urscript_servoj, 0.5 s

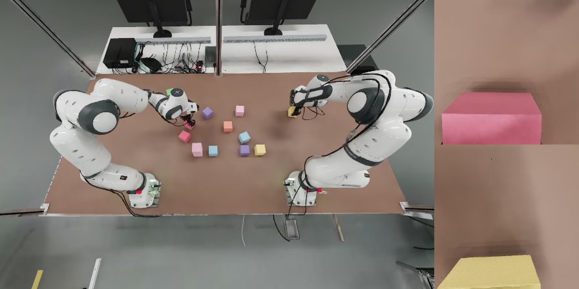R joints -12 20 5 -130 -3 151 -82, 540 -583 48, 1 0 -100, 98 -20 1, 54. L joints -11 19 -21 -132 15 151 -8, 440 244 47, 0 0 -100, -58 -81 0, 54. Camera -110 30 1031, 36 0 -93, -1 -100 0
servoj([-0.2068, 0.3449, 0.0940, -2.2700, -0.0477, 2.6369, -1.4358]) # right
rq_move(94) # right
servoj([-0.1966, 0.3341, -0.3659, -2.3110, 0.2573, 2.6311, -0.1452]) # left
rq_move(96) # left

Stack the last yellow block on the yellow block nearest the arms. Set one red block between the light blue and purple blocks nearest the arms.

servoj([-0.2148, 0.1502, 0.1050, -2.2749, -0.0128, 2.4392, -1.4512]) # right
rq_move(211) # right
servoj([-0.1507, 0.1278, -0.4322, -2.3166, 0.0922, 2.4513, -0.0233]) # left
rq_move(216) # left
